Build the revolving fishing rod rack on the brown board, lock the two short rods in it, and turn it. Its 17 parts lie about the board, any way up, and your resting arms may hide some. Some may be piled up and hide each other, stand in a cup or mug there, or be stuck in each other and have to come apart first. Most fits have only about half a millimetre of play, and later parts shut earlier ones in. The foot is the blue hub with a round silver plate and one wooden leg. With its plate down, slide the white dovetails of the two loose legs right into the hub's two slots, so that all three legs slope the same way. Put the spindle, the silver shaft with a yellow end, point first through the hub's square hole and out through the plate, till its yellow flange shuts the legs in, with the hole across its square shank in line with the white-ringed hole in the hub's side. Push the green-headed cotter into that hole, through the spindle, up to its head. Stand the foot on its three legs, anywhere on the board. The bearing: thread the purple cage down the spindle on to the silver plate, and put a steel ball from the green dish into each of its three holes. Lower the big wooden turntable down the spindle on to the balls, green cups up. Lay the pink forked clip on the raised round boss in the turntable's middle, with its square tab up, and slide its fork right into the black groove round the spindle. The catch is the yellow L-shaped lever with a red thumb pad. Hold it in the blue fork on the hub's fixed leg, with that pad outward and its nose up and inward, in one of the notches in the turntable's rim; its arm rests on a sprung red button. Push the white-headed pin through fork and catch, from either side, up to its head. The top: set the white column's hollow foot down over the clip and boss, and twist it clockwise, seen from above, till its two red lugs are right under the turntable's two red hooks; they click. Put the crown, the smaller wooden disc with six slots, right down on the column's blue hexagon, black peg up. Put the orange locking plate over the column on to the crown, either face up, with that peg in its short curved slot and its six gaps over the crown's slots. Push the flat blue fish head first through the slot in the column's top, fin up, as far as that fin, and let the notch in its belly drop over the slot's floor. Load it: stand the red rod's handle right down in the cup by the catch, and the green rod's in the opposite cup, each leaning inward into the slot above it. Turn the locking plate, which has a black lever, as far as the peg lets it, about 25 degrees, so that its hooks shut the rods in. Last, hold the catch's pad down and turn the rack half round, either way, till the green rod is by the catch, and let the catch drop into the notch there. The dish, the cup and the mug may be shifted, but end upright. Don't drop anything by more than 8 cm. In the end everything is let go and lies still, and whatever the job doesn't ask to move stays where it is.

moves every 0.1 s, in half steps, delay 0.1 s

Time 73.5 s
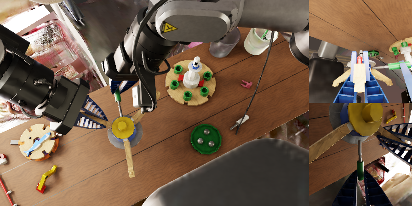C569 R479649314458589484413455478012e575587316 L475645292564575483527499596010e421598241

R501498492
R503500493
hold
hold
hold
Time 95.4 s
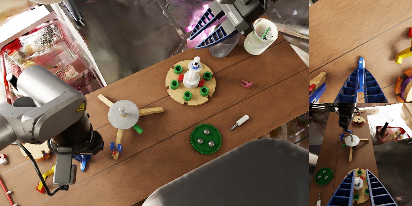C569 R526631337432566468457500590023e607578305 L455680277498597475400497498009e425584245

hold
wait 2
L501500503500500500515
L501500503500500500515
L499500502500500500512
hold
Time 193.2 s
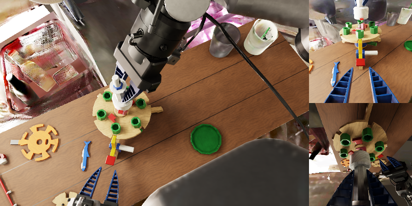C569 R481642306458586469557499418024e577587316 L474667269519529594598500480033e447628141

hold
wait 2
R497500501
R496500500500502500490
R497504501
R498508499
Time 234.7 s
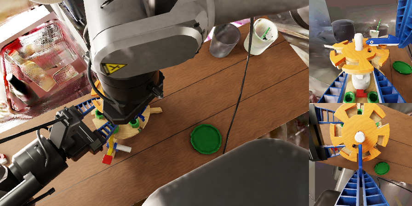C569 R495632293501600498570501572005e557554304 L480645305569517570571499430049e406607200

Re501488492 L520504525
Re501488492 L511502515501500503460
L502502505501500503460
L497502501499500502464
L497502501500500500477
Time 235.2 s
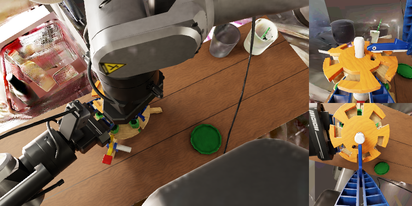C569 R495632293501600498570501572005e557553303 L483645309569517570571500430024e406610204

L497502501500500500477
L497502501500500500477
L498502499
hold
hold
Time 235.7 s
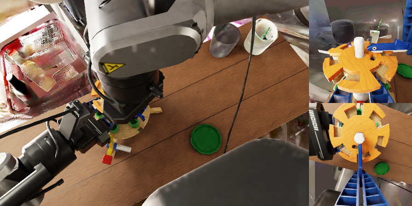C569 R495632293501600498570501572005e557553303 L483645309570517570571500429024e406610204

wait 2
R497500501497498501496
R497498503
R496500505
R494500504
R497500503
R501500503
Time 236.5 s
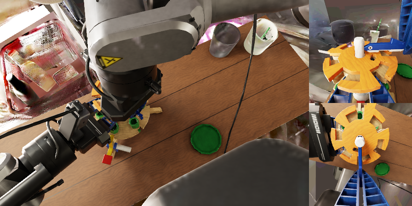C569 R494632294500600497570502572005e556554303 L483645309570517570571500429024e406610204

R504502502
R504502502
R501500503
R498500504
R496500505
R496500505
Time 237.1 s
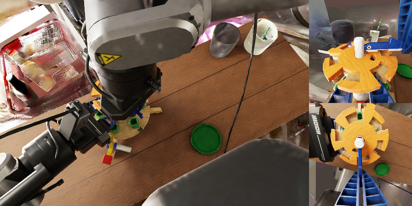C569 R494632294500600497569502572005e556554303 L483645309570517570571500429024e406610204

R496502505
R497502503
R496502505
R496500505
R496502505
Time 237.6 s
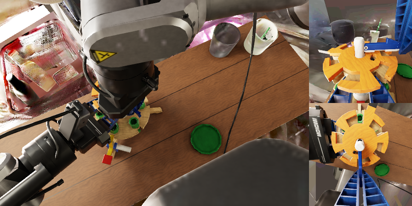C569 R493632295500600497569502572005e555554303 L483645309570517570571500429024e406610204

R497502503
R496502505
R493500508
R493500508
R493500508
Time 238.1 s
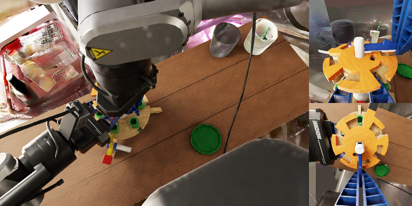C569 R492632296501600497569502572006e554554303 L483645309570517570571500429024e406610204

R493500508
R493500508e493494495
R495500507
R495500507
R493500506
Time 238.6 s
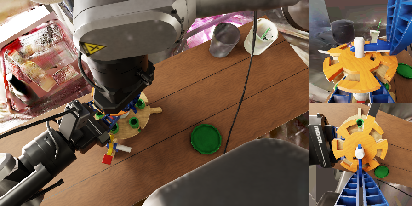C569 R490632297500600497569502572006e553554303 L483645309570517570571500429024e406610204

R493500506
R496500505
R495500507
R495500507
R493500508
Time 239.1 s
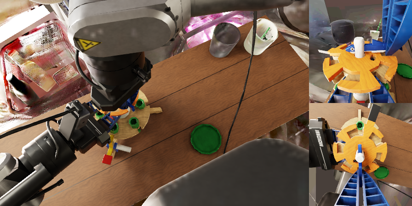C569 R489632298500600497569502572006e552554302 L483645309570517570571500429024e406610204

R495500507
R495500507
R493500508
R493500508
R495500507
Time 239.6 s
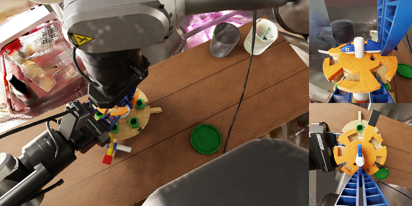C569 R488632300501600497569502572006e550555302 L483645309570517570571500429024e406610204

R498500504
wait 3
R499502502
R500504500503502499496
R500504500503502499514 L500500500499500502527
R500502500500500500513 L500500500499500502527
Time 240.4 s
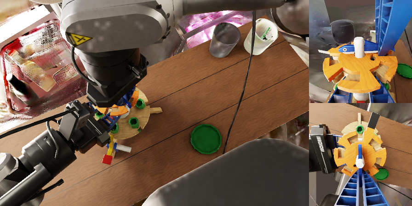C569 R487632300500600498570501572006e550555302 L483646309569517570571500429025e406610204

R501502498500500500511 L500500500500500500523
L504494502503500499505
L504494502
L504496500
hold
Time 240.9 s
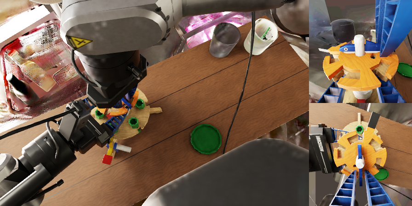C569 R487633300501600498570501572017e550555302 L483646309569517570571500430050e406609204

R500480500 L484496485
R500458500 L469492470
R508442507489484517507 L437498457500500511483
R516436513476468531507 L421502450501502520483
R533450524470462546500 L388518457502510548490
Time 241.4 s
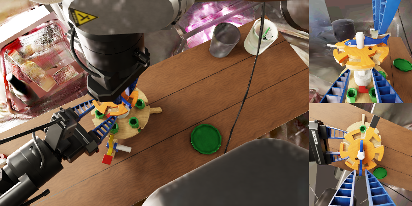C569 R489624300494600492562510578021e556555303 L475645302569520570570504429039e405603198

R540466525470456557500 L367528465506518571500
R550480531476462564500 L357524474507524583500
R551484534481468568500 L366522474504528581500
R557490536491478574500 L372518476503536577500
R559496541499488577500 L375518477502540574500e501486507
